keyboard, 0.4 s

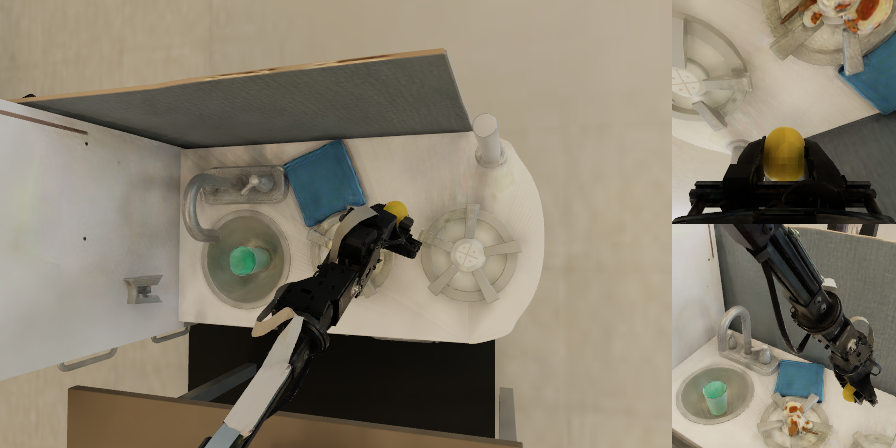R -133 623 20, 14 90 41, -89 -6 45, 30. Camera 732, -31 95 2, 95 31 0

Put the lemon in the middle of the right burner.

> d66 f12 s34 k1 e2 l4 x12
